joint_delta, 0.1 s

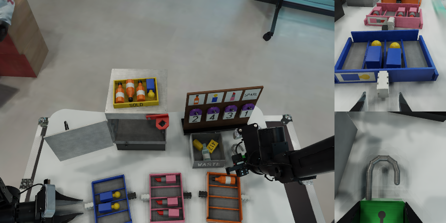R joints 5 99 28 15 -4 -8, 319 -255 26, 49 13 -86, 26 -96 1, 42. L joints 23 131 34 -25 68 125, 199 216 23, 18 -93 -31, -98 -19 1, 30. Camera -28 -5 780, 57 -3 -82, -4 -100 1

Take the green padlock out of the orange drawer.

R499525486534499499458 L500500500500500500501
